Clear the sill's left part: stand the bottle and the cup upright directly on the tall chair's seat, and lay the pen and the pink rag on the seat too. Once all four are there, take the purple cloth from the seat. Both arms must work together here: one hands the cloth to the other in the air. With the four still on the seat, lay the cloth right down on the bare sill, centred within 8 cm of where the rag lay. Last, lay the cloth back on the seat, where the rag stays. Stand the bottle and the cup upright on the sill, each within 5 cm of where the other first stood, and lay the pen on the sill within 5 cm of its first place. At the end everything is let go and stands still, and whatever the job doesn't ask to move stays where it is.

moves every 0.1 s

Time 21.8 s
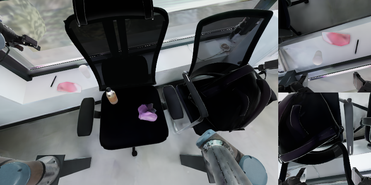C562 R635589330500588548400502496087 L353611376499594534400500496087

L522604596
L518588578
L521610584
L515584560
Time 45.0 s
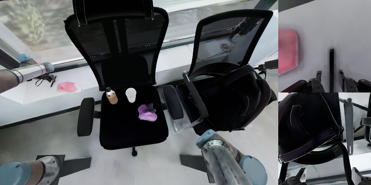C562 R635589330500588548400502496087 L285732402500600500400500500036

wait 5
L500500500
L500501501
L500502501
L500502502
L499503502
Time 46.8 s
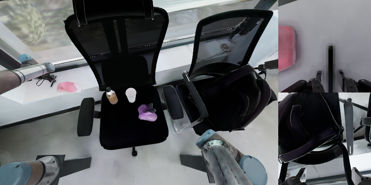C562 R635589330500588548400502496087 L284734403500600500400500500036

L499504501
L498504501
L498503501
L499503501
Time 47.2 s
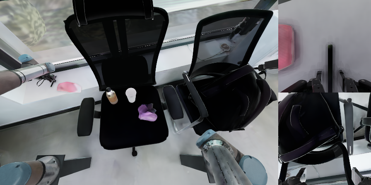C562 R635589330500588548400502496087 L284735404500600500400500500036

L499504501
L500504500
L500505500
L500505499
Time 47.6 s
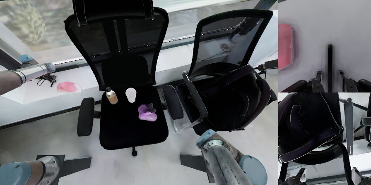C562 R635589330500588548400502496087 L284736404500600500400500500036

L500505500
L500504500
L500504500
L500505499
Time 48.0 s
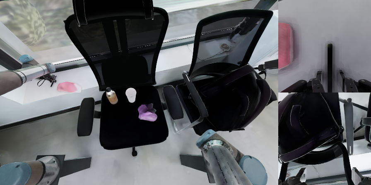C562 R635589330500588548400502496087 L284736404500600500400500500036

L500500500
hold
L500499499
hold
L500499499500500500464
L500499500500500500464
L500499500500500500464
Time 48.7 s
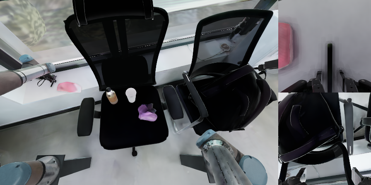C562 R635589330500588548400502496087 L283736404500600500400500500029

L500498500
L501497499500500500477
L500496499500500500491
L500496499500500500491
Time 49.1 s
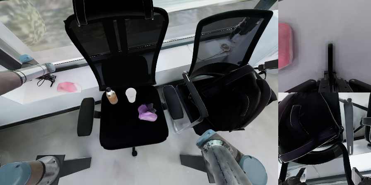C562 R635589330500588548400502496087 L283736404500600500400500500009

L500496500500500500491
L500497500
L500498500
L500498500
L500498500
L500498500
hold
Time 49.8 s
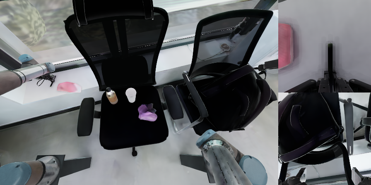C562 R635589330500588548400502496087 L283735404500600500400500500009

hold
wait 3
L500486500
L500472500
L510454494500502500491
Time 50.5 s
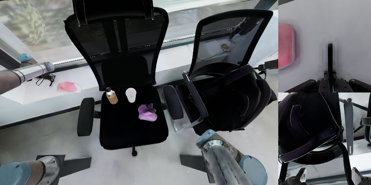C562 R635589330500588548400502496087 L283732404500600500400500500009

L520441487500505500491
L537439476500508500491
L551440467501512500491
L560443460501514501491
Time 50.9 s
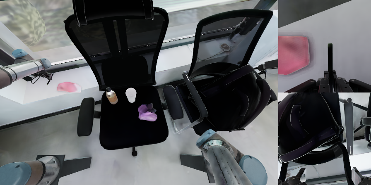C562 R635589330500588548400502496087 L289720400500600500400500505009

L548458468501511501491
L551460466501512501491
L553460464501512501491
L559456461501514501491
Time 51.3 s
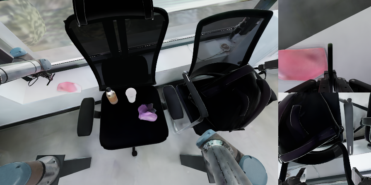C562 R635589330500588548400502496087 L303707391499600501401499516010

L564453457501515501491
L550463467500512500491
L551462465500512500491
L553461464500513500491
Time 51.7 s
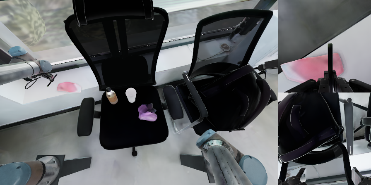C562 R635589330500588548400502496087 L317697382499600502404499527010

L559457460500514501491
L565453457501516501491
L551464466501512501491
L552463465501513501491
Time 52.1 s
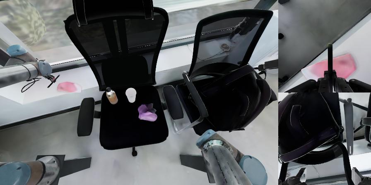C562 R635589330500588548400502496087 L329688373499600502407498537010

L553461463500513501491
L559457460500515501491
L564453457500516501491
L550464466500512500491
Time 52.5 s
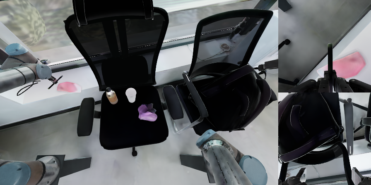C562 R635589330500588548400502496087 L344677363498600503413497548010

L551463465500513500491
L553462463500513500491
L559457460501514501491
L564453456501516501491
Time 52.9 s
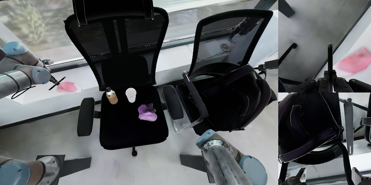C562 R635589330500588548400502496087 L357667355498600503418497558010

L550464466501512501491
L551463465500513501491
L553461463500513501491
L558457460500514501491
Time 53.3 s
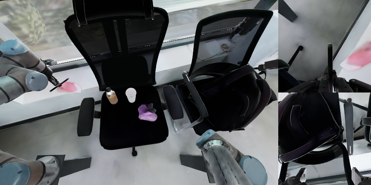C562 R635589330500588548400502496087 L370657346498600504425496567010

L563453456500515501491
L549464466500512501491
L551463464500512500491
L553461463500513500491
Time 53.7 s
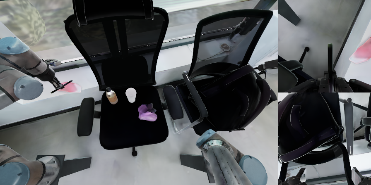C562 R635589330500588548400502496087 L382648338498600504432495574010

L559457460501514501491
L564452457501515501491
L550462467501512501491
L551461465501512500491
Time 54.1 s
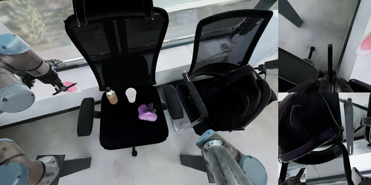C562 R635589330500588548400502496087 L398637327497600505442494582010

L553460464501513500491
L559455460501514500491
L564452457500515501491
L550462467500511501491
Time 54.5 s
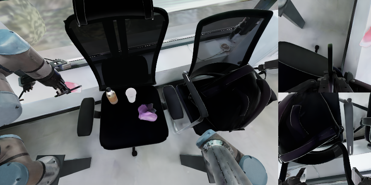C562 R635589330500588548400502496087 L411627318498600506452494587010

L551461466500512501491
L546465469500510501491
L546465469501510500491
L535473477501508500491
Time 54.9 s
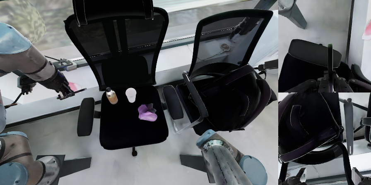C562 R635589330500588548400502496087 L422619311498600506460493591010

L524482484501505500491
L513489491500503500491
L507494496
L504497498
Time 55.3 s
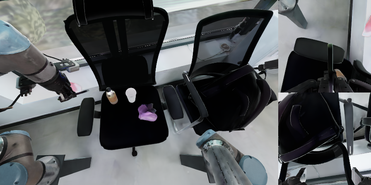C562 R635589330500588548400502496087 L426616308498600507463493593010

L503498499
L502499500
hold
hold
